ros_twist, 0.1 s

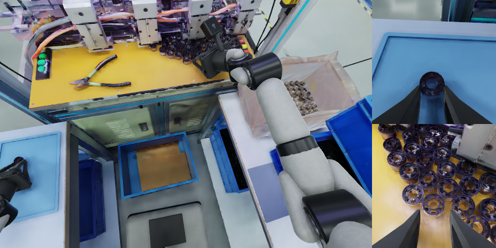R 656 -187 228, 66 42 -62, 54 -84 0, 32. L 448 444 24, 84 12 -53, 14 -99 0, 25. Camera 268 -40 652, 37 -14 -92, -16 -98 9

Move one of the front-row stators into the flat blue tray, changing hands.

right_twist: {linear: {x: 0.016, y: 0.010, z: -0.014}, angular: {x: 0.00, y: 0.00, z: 0.00}}
right_gripper: {position: 0.032}
left_twist: {linear: {x: 0.001, y: 0.001, z: -0.014}, angular: {x: 0.00, y: 0.00, z: 0.00}}
left_gripper: {position: 0.020}
